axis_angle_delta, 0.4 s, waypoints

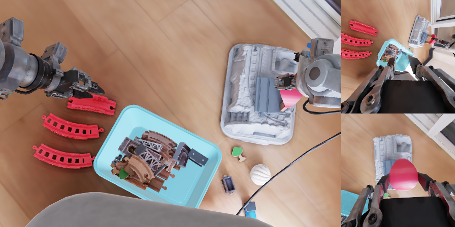R 500 -266 183, 26 1 -97, 5 -100 0, 68. L 343 219 351, 12 -51 -85, 27 -81 52, 34. Camera 107 4 1203, 25 4 -97, 17 -99 0

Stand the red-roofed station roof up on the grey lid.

right position: 0.0 0.2 -1.4; rotation: 0.48 -0.48 0.74 0.2; gripper: 2.7
left position: 0.0 0.0 -0.1; rotation: -0.69 0.27 -0.67 0.1; gripper: 3.4
